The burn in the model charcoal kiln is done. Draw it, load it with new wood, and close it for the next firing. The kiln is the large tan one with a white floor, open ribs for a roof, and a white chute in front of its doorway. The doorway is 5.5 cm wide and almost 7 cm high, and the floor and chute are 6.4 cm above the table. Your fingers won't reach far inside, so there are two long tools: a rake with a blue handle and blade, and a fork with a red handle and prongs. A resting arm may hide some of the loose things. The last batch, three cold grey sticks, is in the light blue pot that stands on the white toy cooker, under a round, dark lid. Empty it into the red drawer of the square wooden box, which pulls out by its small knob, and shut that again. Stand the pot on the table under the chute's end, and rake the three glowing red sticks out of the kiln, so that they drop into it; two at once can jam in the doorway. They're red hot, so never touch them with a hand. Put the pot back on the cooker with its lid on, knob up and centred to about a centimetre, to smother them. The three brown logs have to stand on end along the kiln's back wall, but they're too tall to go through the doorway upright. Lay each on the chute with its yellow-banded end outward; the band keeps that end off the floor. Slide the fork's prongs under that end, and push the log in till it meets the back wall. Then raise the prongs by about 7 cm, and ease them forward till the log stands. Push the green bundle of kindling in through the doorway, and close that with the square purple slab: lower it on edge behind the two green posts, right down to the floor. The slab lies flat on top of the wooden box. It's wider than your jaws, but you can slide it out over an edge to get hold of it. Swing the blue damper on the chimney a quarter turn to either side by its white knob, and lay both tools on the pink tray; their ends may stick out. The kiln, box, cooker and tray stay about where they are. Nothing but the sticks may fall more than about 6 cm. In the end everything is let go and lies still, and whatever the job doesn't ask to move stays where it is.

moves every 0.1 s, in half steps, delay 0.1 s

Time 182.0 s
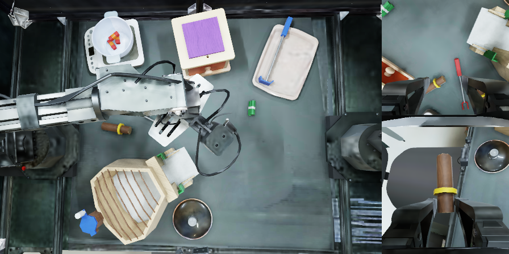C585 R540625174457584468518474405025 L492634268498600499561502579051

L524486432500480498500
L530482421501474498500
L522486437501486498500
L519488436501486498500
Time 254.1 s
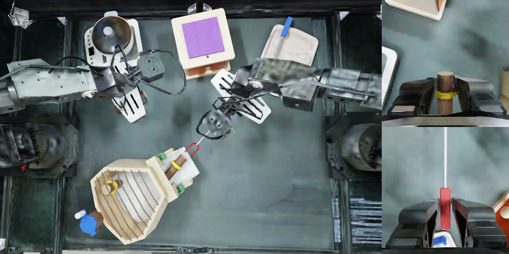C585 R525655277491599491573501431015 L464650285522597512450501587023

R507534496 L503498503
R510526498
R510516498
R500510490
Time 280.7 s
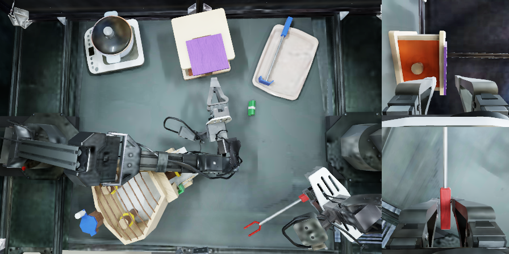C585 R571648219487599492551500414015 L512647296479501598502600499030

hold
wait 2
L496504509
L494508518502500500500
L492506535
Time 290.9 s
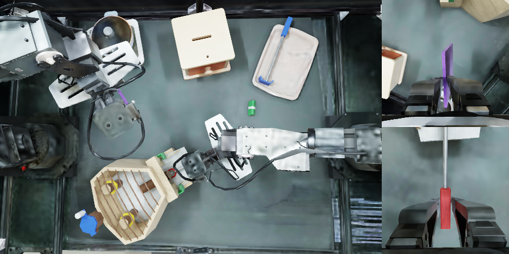C585 R516656249490599496545501411015 L459617282500600500585500552006

R438492468
R440490467
R445490470
R454490474499498502490
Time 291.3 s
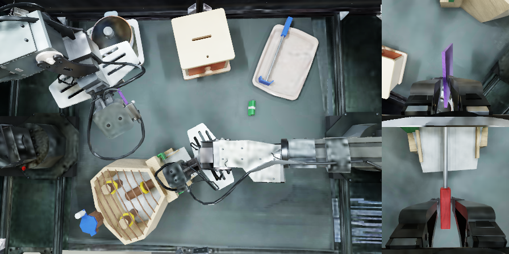C585 R507656243490599496545501411015 L459617282500600500585500552005

R460488479
R470478489493500514490
R480470493490500525490
R475464490485500532490
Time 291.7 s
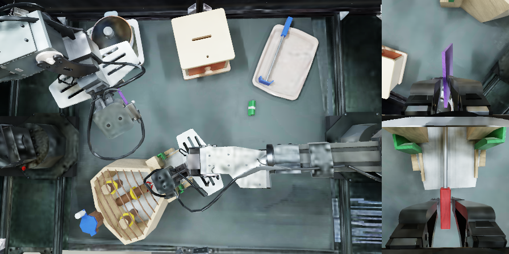C585 R501655240487599494546500411015 L459617282500600500585500552005

R467460490486502534490
R460468481488500528490
R459478475490500519490
R468482479495500512490
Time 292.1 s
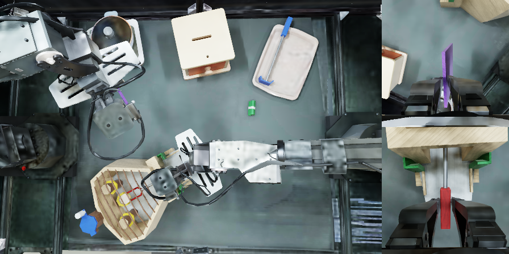C585 R495652238472595486546501411015 L459617282500600500585500552005

R470484481496500509490
R476486485498500507490
R480488486
R481488488
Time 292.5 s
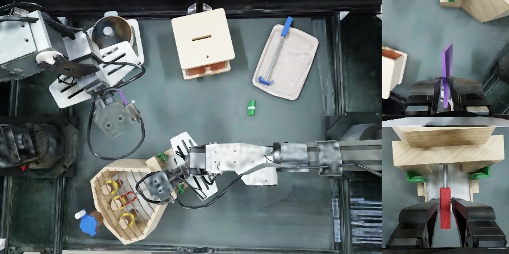C585 R492651236468594485546501411015 L459617282500600500585500552005

R481486488
R500484500
R520480516502500501490
R537482524502500500490
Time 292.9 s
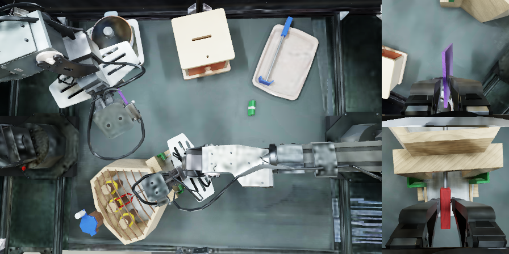C585 R491652235468594484546501411015 L459617282500600500585500552005

R545480530504500499490
R559488539506502490490
R570492542510502483490
R553494532507502488490
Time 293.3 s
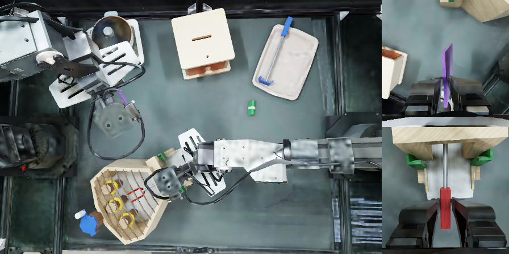C585 R499652239474596487546501411015 L459617282500600500585500552005

R554492534508502490490
R563492538508502490490
R563494540508502490490
R566492541504502493490
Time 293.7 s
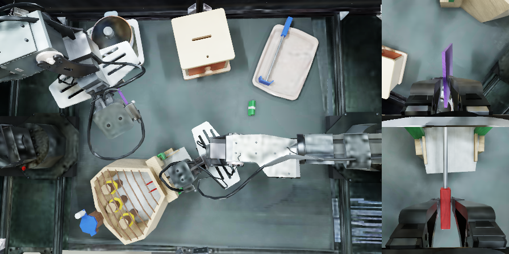C585 R509653244482598492546501411015 L459617282500600500585500552005

R570490542503500495490
R568490541503500497490
R568490541503502497490
R574490541503502497490
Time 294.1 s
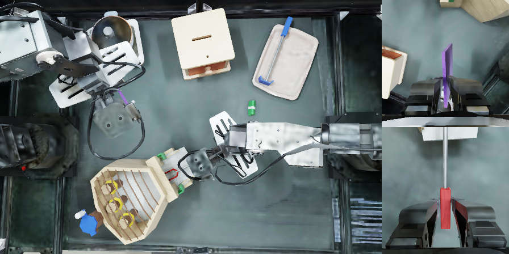C585 R522653251486599494546501411015 L459617282500600500585500552005

R562490536
R563488540501498498490
R566486543
R554488534
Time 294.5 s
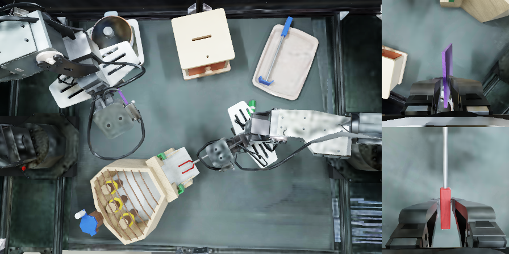C585 R533651258487599495548501412015 L459617282500600500585500552005

R548500544500494500490
R548510554500484500490
R552516568500482500490
R537512549500492500490
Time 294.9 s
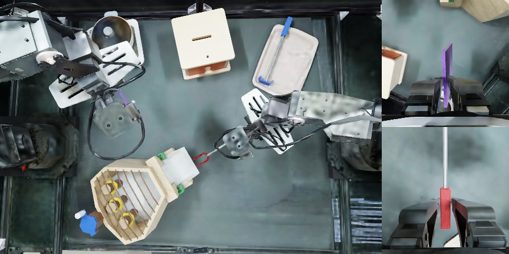C585 R540652266488599494555502417015 L459617282500600500585500552005

R536512547498492500490
R543514549498484499490
R553518563498484499490
R540514546500492498490
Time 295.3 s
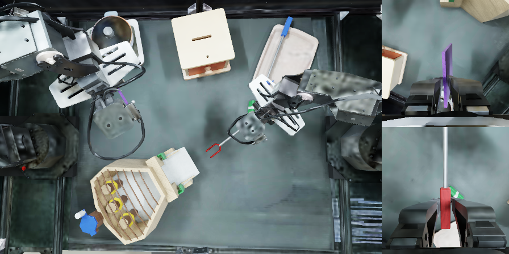C585 R545654274488599493562502421015 L459617282500600500585500552005

R540514544500492498490
R543518549498484499490
R553520563498484499490
R543518547498492499490
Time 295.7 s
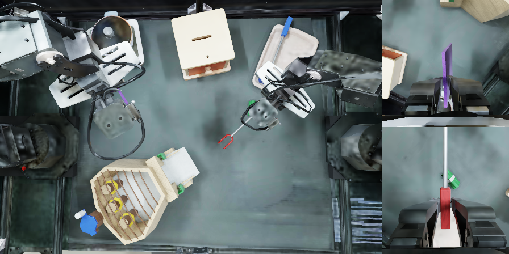C585 R552656283489599492569502428015 L459617282500600500585500552005

R542520543497490497490
R544522547497484497490
R556524560495484497490
R544518545495492497490
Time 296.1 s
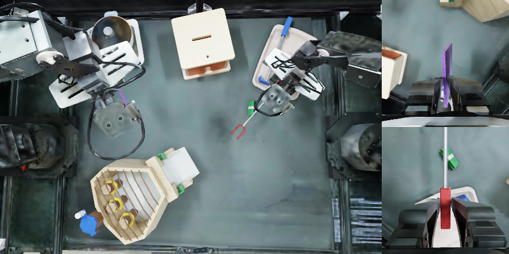C585 R559658294490599492577502436015 L459617282500600500585500552005

R542518543496492499490
R541516548498484499490
R550518562498484499490
R539512548498490499490
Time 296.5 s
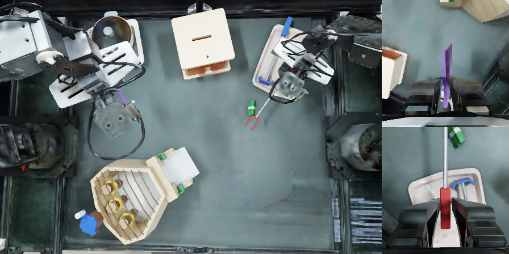C585 R565661301491599490581502442015 L459617282500600500585500552005

R539512548498490499490
R542514552498484499490
R548516562500484500490
R539512548500490500490
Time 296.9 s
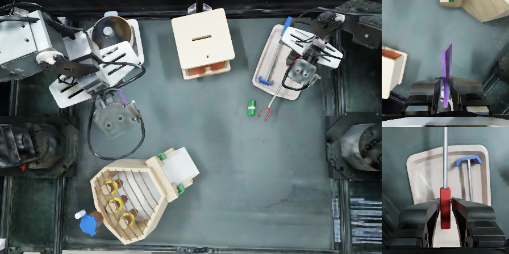C585 R572663310492599489587501450015 L459617282500600500585500552005

R533510541500492498490
R530510538498490499490
R531510536498490499490
R529510532498494499490
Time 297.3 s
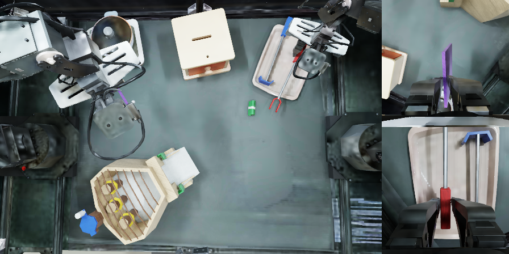C585 R577665317493599489590502456015 L459617282500600500585500552005

R525508527498494499490
R517506518
R516508515500496500490
R513512509
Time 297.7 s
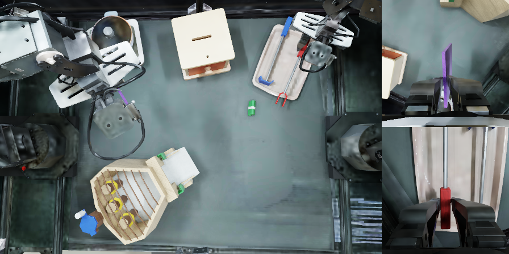C585 R581666321493599488591501459015 L459617282500600500585500552005

R511514510
R511514510498498499490
R513514509
R510510506
